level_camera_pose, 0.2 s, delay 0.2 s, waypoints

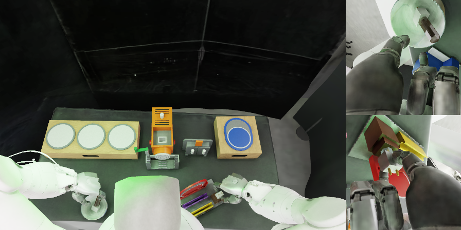R 231 1127 212, -23 97 -11, 44 0 -90, 20, tips -45 -81 196, -44 -109 196, -26 -78 97, -6 -80 91, 13 -87 80. L -310 1100 184, -6 97 -24, 86 17 48, 34, tips -47 75 196, -46 117 196, -25 78 97, -4 81 92, 15 85 82. Camera 1220, 2 88 48, 100 -2 0
R558782303477597489544500410020t500500500i500500500m500500500r500500500l500500500 L422775296494597476586517548034t500500500i500500500m500500500r500500500l500500500

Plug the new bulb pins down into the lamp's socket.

R558773303477597489543499410000 L422775296494597476586517548036i500499500
